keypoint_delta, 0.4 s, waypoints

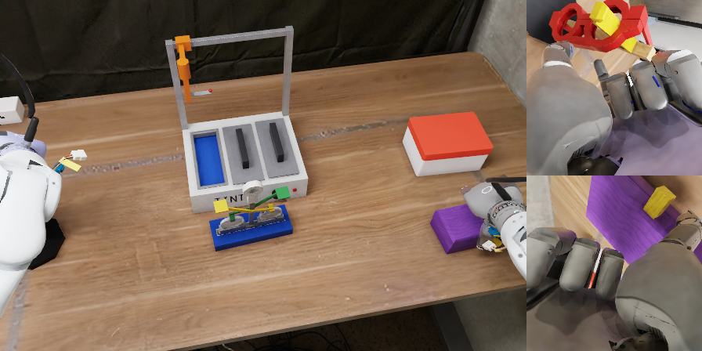R 449 833 521, 50 86 13, -5 18 -98, 92, tips -77 -107 229, -76 -218 230, -30 -142 132, -9 -145 128, 10 -152 121. L -435 709 508, -50 85 -15, -49 -13 86, 33, tips -57 151 216, -55 194 217, -24 158 120, -4 160 116, 15 165 107. Camera 885, 0 79 61, 100 0 0

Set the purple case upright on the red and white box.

R514525504501500503499500494t500500500i500500500 L534472490493493521488498509i500500500m500500500r500500500
